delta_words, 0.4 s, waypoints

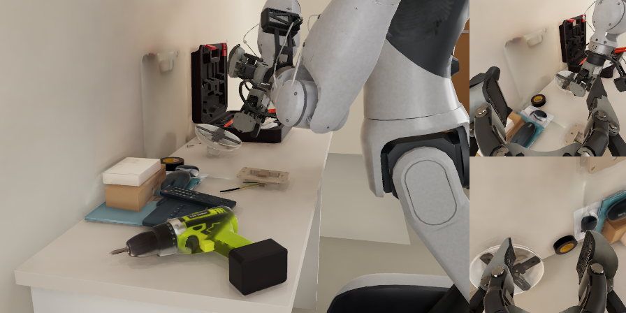R 32 291 1229, -33 91 -24, -41 -36 -84, 74. L 39 87 985, -34 -21 92, 91 17 38, 92. Camera 388, 0 28 96, 100 1 0

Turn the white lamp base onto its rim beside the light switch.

R right 4 up 7 away 74 tipnear 7 cw 7 tipleft 9 close 12 L right 0
